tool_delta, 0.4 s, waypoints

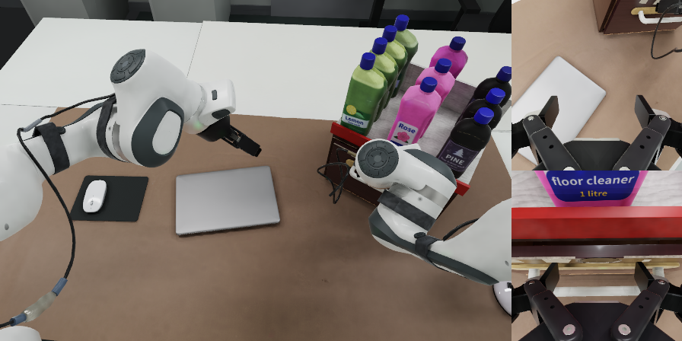R 332 760 550, 36 80 48, 80 0 -60, 88. L -30 616 538, 49 83 25, 68 -19 -71, 88. Camera 924, -1 80 60, 100 1 0

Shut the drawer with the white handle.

R520498513502501499500 L499504500499499501500
